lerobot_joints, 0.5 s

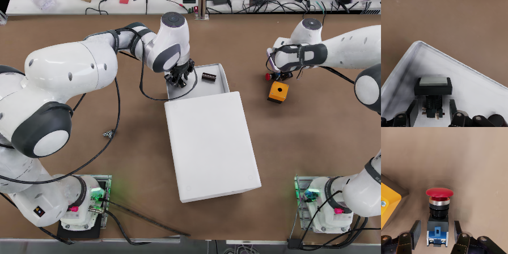R joints 20 31 -7 -116 7 148 -97, 583 -390 29, 0 1 -100, 97 26 0, 50. L joints -43 20 1 -107 -3 128 -80, 463 95 179, 0 0 -100, 63 -77 -1, 45. Camera -43 38 1056, 32 2 -95, 0 -100 -2
{"right_j1.pos": 19.6, "right_j2.pos": 31.0, "right_j3.pos": -7.1, "right_j4.pos": -115.7, "right_j5.pos": 6.7, "right_j6.pos": 147.5, "right_j7.pos": -97.1, "right_grip.pos": 59, "left_j1.pos": -42.5, "left_j2.pos": 20.3, "left_j3.pos": 0.7, "left_j4.pos": -107.1, "left_j5.pos": -3.0, "left_j6.pos": 128.3, "left_j7.pos": -79.5, "left_grip.pos": 53}

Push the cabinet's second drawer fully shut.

{"right_j1.pos": 20.7, "right_j2.pos": 22.1, "right_j3.pos": -8.4, "right_j4.pos": -116.9, "right_j5.pos": 4.7, "right_j6.pos": 140.1, "right_j7.pos": -95.6, "right_grip.pos": 75, "left_j1.pos": -40.2, "left_j2.pos": 19.1, "left_j3.pos": 0.6, "left_j4.pos": -102.7, "left_j5.pos": -8.5, "left_j6.pos": 122.9, "left_j7.pos": -76.1, "left_grip.pos": 5}
